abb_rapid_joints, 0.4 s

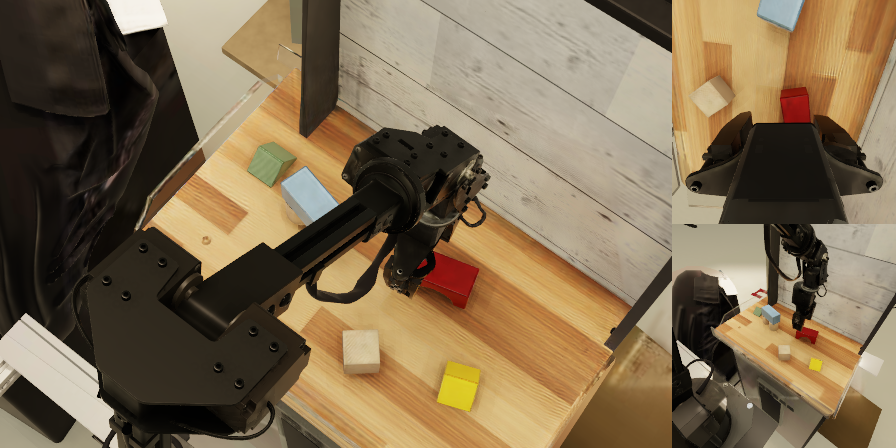R joints 0 12 20 2 59 -99, 309 -4 73, -3 0 -100, 99 12 -3, 55. Camera 11 -147 849, 32 25 -91, 62 -79 0
MoveAbsJ [0.2,12.4,20.4,2.4,58.6,-99.2], vmax, fine, tool0;
g_MoveTo 54.7;

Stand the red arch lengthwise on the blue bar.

MoveAbsJ [-1.7,15.5,19.2,2.1,56.6,-105.6], vmax, fine, tool0;
g_MoveTo 55.6;
